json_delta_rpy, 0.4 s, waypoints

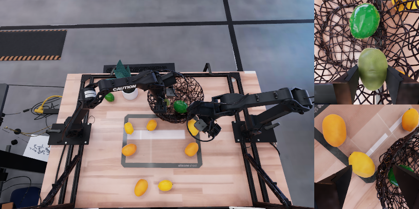R 3 -167 150, 0 34 -94, 70 68 25, 61. L 130 -13 128, -1 -29 -96, -100 4 0, 35. Camera -292 23 1014, 42 0 -91, -1 -100 -1

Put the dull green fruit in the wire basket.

{"right": {"grip": 0.77}, "left": {"position": {"x": 45.9, "y": -14.0, "z": -80.9}, "rotation": {"roll": 0.1, "pitch": -0.2, "yaw": 1.9}, "grip": 0.00}}
